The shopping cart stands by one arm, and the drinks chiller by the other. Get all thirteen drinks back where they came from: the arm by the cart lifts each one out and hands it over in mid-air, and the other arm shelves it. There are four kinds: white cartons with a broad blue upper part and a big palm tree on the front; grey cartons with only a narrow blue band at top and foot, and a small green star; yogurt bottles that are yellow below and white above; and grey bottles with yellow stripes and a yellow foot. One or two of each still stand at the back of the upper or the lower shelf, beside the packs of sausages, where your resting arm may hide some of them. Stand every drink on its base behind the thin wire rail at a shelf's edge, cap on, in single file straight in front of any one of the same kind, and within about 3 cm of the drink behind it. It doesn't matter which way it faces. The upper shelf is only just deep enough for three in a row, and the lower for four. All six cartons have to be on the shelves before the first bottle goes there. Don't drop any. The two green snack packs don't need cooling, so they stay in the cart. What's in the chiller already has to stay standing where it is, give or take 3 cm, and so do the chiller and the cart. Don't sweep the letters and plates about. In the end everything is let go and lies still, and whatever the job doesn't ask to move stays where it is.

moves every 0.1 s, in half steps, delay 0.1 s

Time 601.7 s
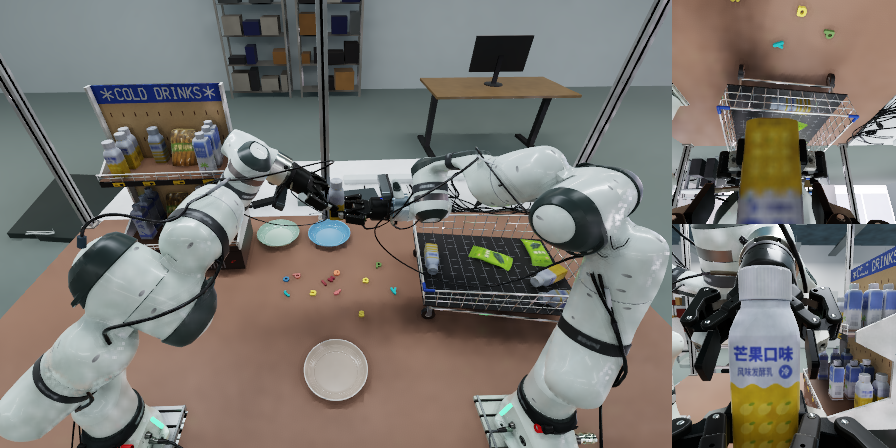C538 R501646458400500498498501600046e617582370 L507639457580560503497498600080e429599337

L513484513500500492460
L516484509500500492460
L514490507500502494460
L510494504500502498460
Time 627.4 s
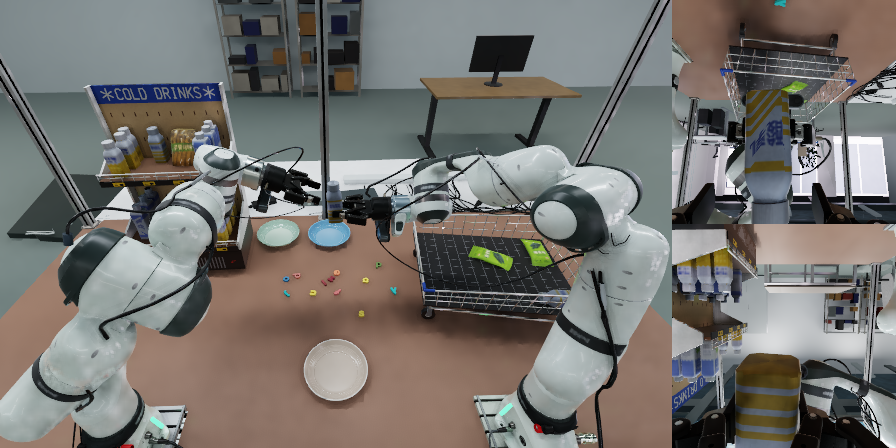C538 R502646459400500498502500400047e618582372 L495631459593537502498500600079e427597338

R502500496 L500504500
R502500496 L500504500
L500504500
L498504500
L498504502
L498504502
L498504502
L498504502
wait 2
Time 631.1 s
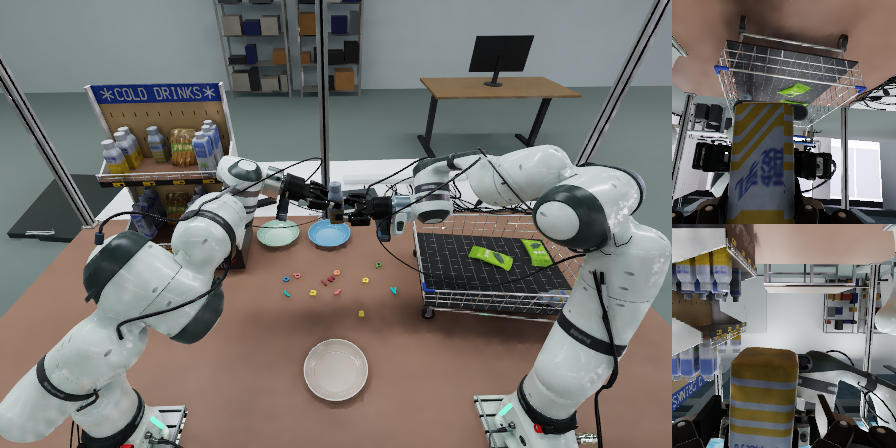C538 R502646458400500498502500400080e619582371 L508639460593536502496506600046e431601340

R580506504 L408490497
R618506504500500500500 L364492493502500498490
R654510498512500495500 L326492491500492504490
R671514491523500489500 L304492490500484508490
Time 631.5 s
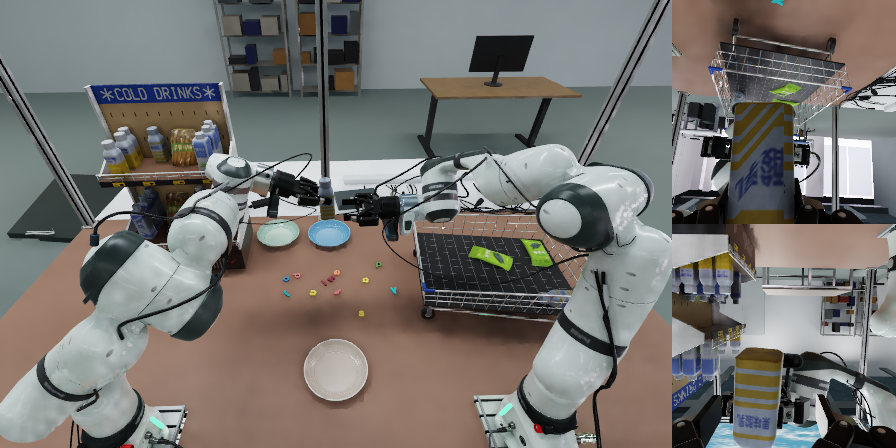C538 R511647459400502497503502400080e622581370 L498637464593536506492505600046e431600340

R675522479541496482500 L300486490498472510490
R672528469555490477500 L306488488495464512490
R666532464565486473500 L310492493491456514490
R662536464570482471500 L310500501491450516490
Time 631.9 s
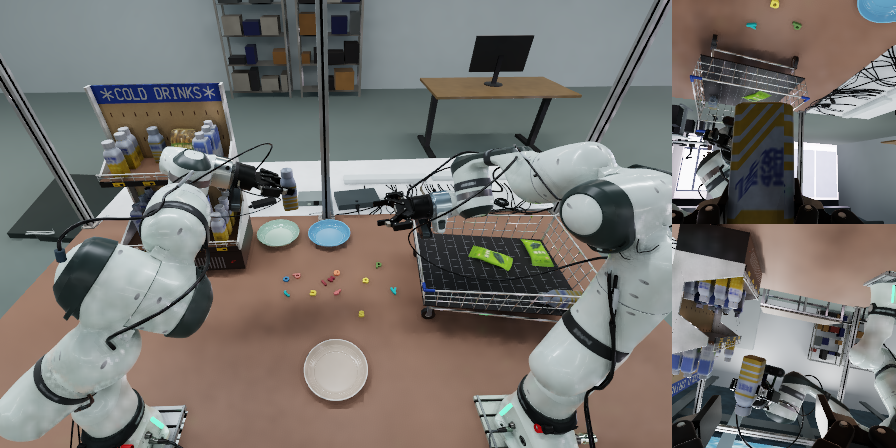C538 R537651458401515494509523403080e630578364 L468631468589540522474504597046e428598335

R660538464572476472507 L309504506491446518490
R660538464571472474507 L307510508491444518490
R660538466569468473507 L305512510491442516490
R660540468567466473500 L301514510491442516490
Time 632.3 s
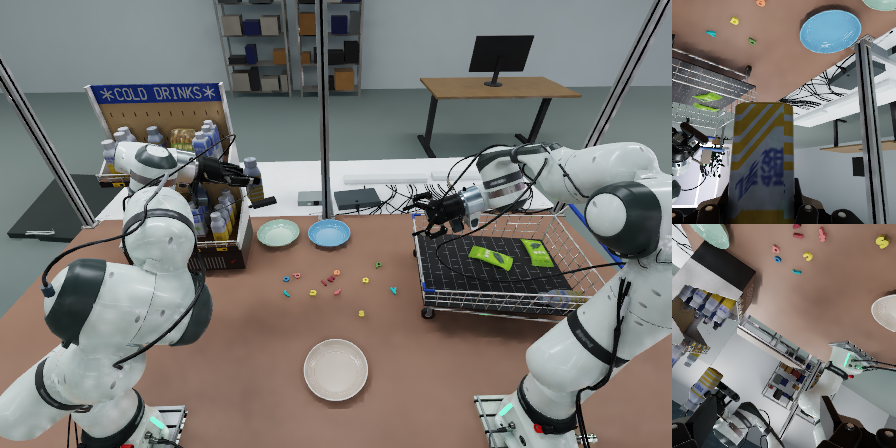C538 R562658454407535490529554421086e637577356 L441624473578544545448504585046e429599330

R658540468565460475500 L297516512493442514490
R656538466565458475500 L293516516493442512490
R656538468563452477500 L291516518493440512490
R656536470561450477500 L291518518492440510490
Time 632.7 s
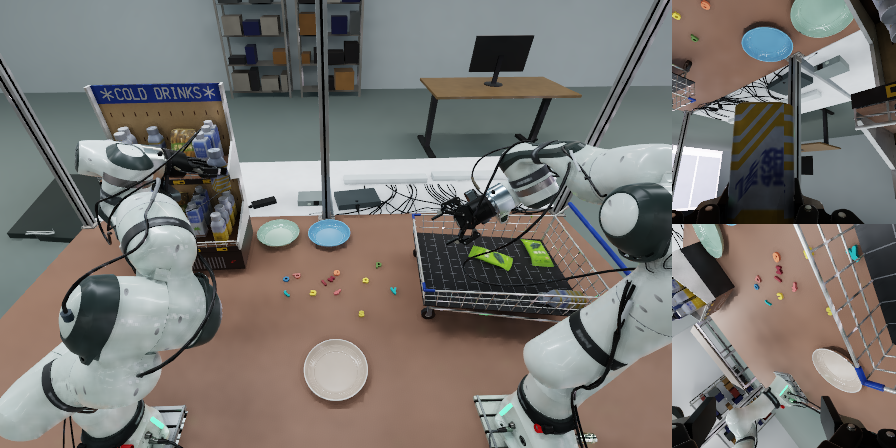C538 R587665449417554487553570452087e641576351 L413619478559545567424502565046e433603329

R656534470557446477500 L291516516494440508490
R656532474555444477500 L293516516494440506490
R653532476553440479500 L291516516496442504490
R653532476549438478500 L293514516498442504490
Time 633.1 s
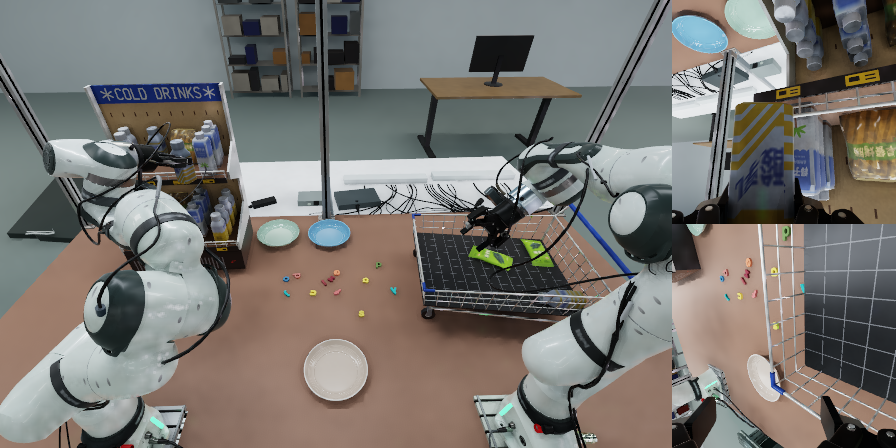C538 R612672445431570484572569492087e643576348 L384614483535544583408500539046e435606336

R654532474545434478500 L297512520500442502490
R656532474543432478500 L302508526502444500490
R655532476539430480500 L332508542504452500490
R655534478537428480500 L357512555502462500490
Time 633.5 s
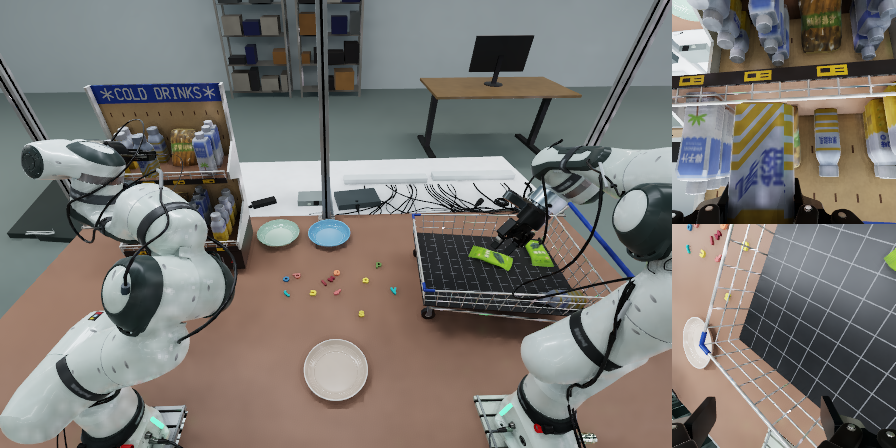C538 R637678440447583481575556534087e644576347 L355610487508540591400500509046e435607346

R657536480535426480500 L400518581500476500490
R657540482531426478500 L433522603498486500490
R657540482527424479500 L456522620496494498490
R657544480523422479500 L466518628
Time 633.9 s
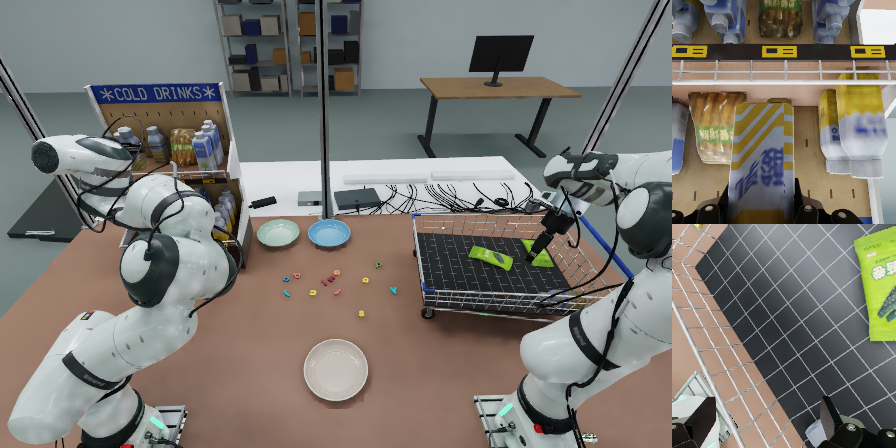C538 R662684437467592480560538570087e645577346 L342611499495538592400498495046e433609360

R655552478517420479500 L470512629
R655562476513420479500 L468506625
R640582473507428480500 L469522607
R624600470503436482500 L471538591
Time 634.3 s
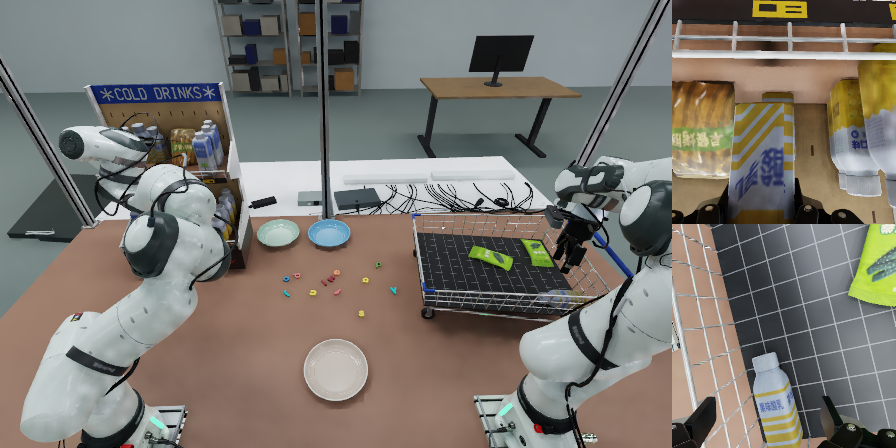C538 R686689433487597481530522593087e646577346 L341615519494540591400499494046e426610374

R585596474499456488500 L477546559
R555584479494470492500 L480544533
R531554488494484496500 L484522509
R520532495496490498500 L486502497504502504490
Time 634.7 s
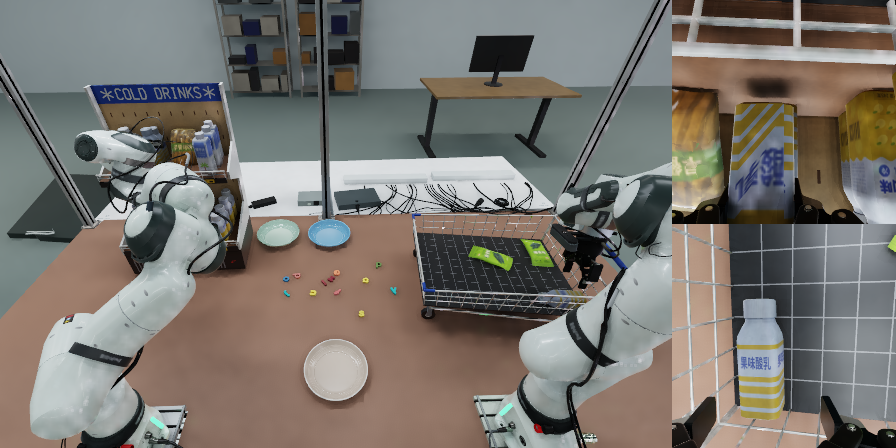C538 R698701429498598481510519598087e647577350 L339623530495541591400502494046e421611382

R516518497498494500500 L484490491504502506490
R514510497 L485488489502504506490
R512510497 L485490489502504506490
R512510497 L487490489502504506490
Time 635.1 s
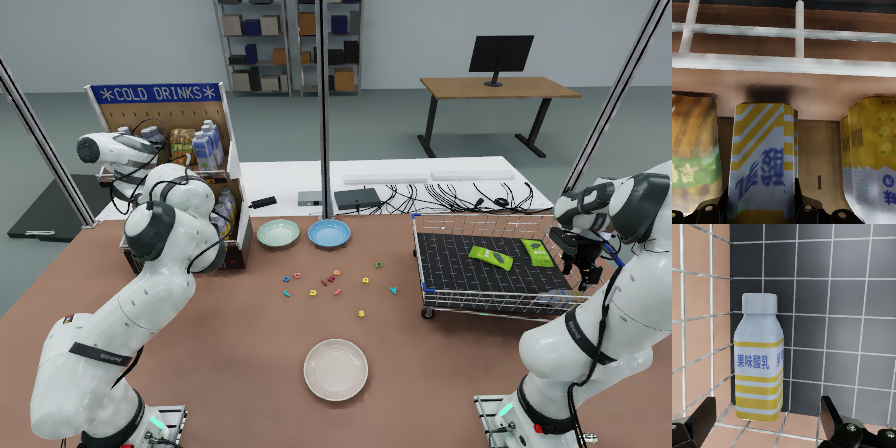C538 R699703429499598480507520598087e647577352 L339624530495540591400502494046e421612383

R510510497 L487490489
R508508498 L490492492
R504506500 L494496492
R502504502 L498500494
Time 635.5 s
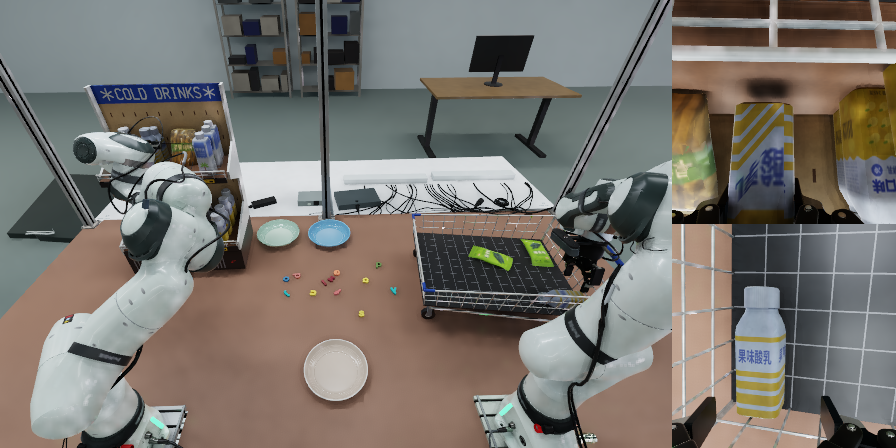C538 R700704429499598480506520598087e647577353 L338622530495539592400499495046e420610382

L502506494
L504510496
R498496504 L506512498
R498496504 L508510498
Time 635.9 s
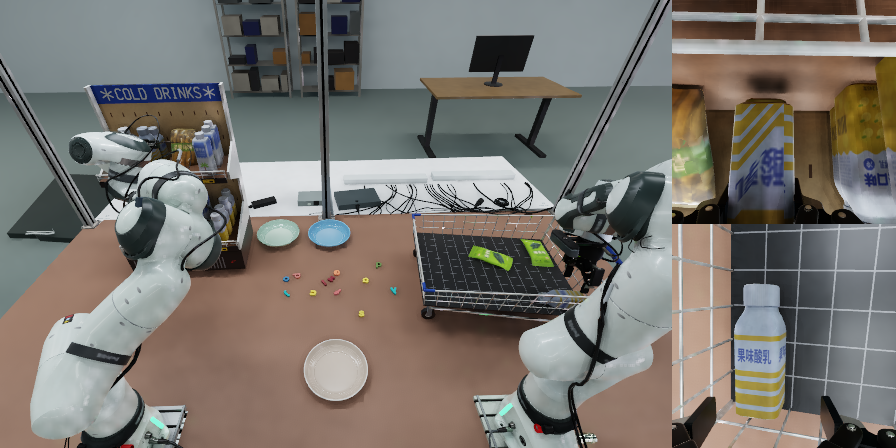C538 R701705429499598479506521598087e647577354 L337622529496538592400500495046e419609382

R498498502 L506506498
R496498500 L502502498
R496500500
R496500500
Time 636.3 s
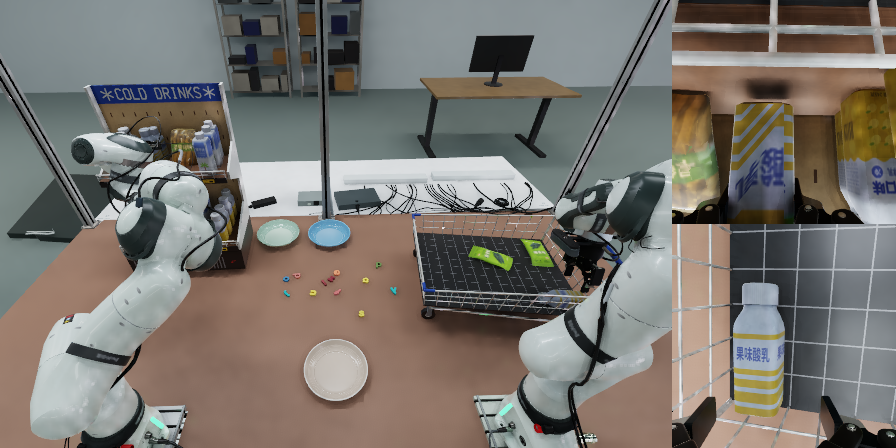C538 R701704429499598480506520598087e647577354 L338623529496539592400500496046e419609381

R496500500 L496500498
R496500500
hold
hold
hold
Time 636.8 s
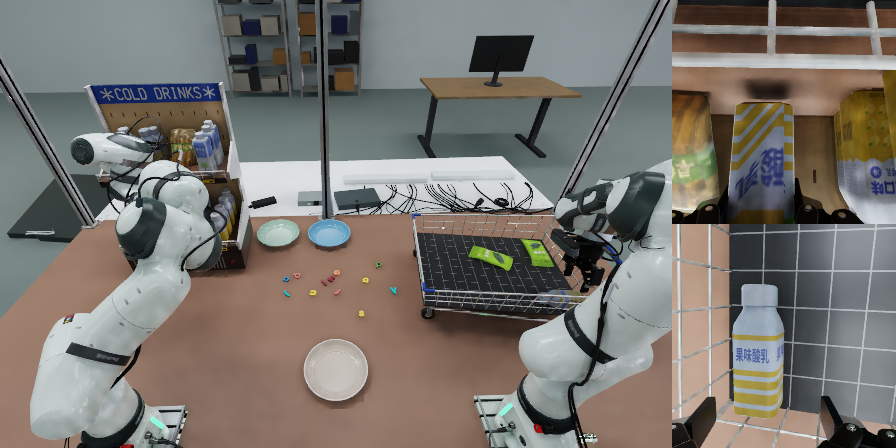C538 R701704429499598480506520598087e647577354 L338623529496539592400500496046e419609381

hold
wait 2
R498506498
R498514496498502498500 L500500500498498500490
R498522494 L500502502492498500490
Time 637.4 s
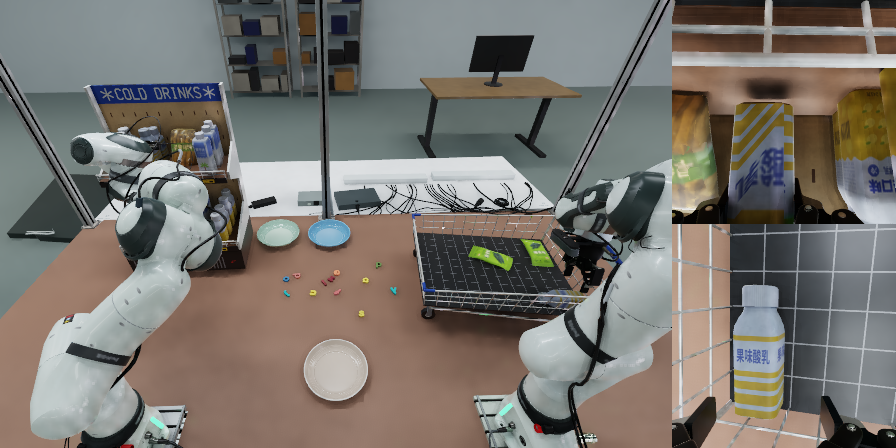C538 R700704429499598480506521598087e647577354 L338623529496539592400499496046e419609381

R498528492 L500502502488498499490
R498526494 L502498506484498497490
R498520498 L505496510480500497490
R500514502 L507494514480500497490
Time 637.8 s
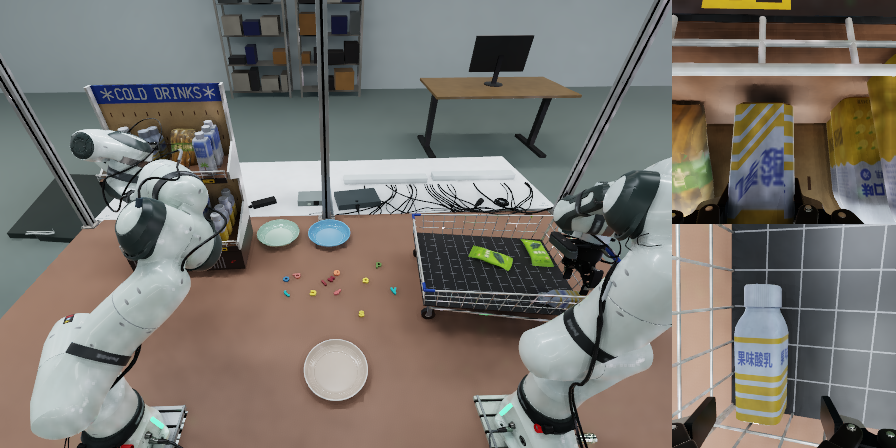C538 R700707428499597477506523597087e647577355 L337624528494546589400498494046e419609381

R500508502 L503494516480500497490
R498520500 L497494516486500497490
R498532496 L495496516490502496490
R499550490 L495498516494502498490
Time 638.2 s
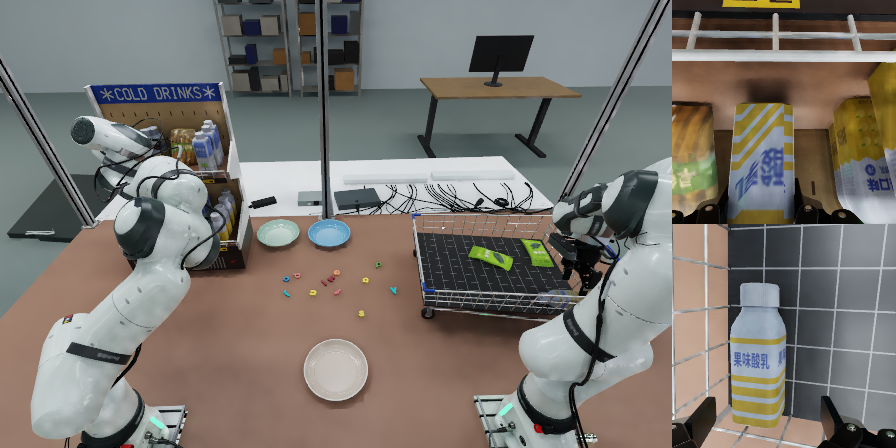C538 R700708428499598478506522597087e647578356 L338624528493553584400498494046e418608382

R501564484 L497498514
R503556486 L499498514
R505542488 L499498514
R506522492 L497498512
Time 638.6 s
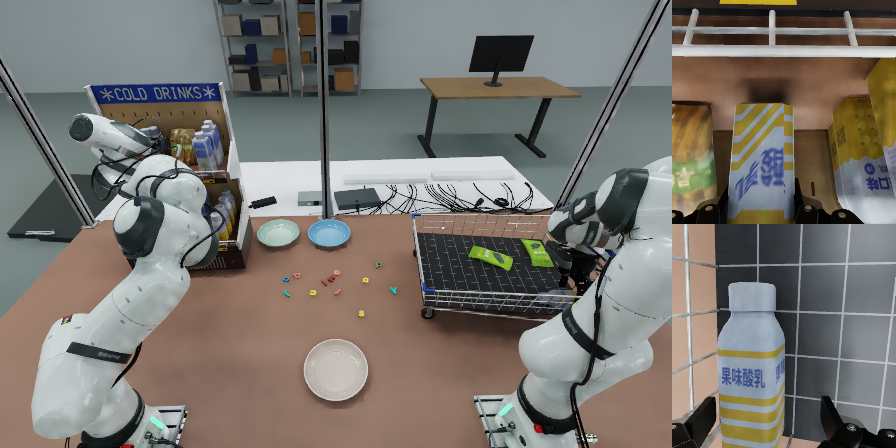C538 R699716426499598479508521597087e647578360 L338624528494554584400498494046e417608383

R506508496 L496500510
R504502498 L498504506
L500504504
hold
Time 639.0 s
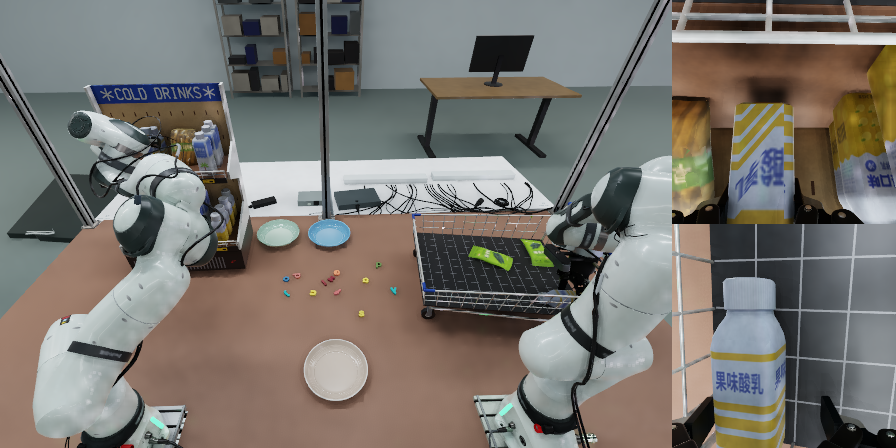C538 R700718426500598478508522597087e646579362 L337623529495555583400499495046e416609385

hold
hold
hold
L500496498
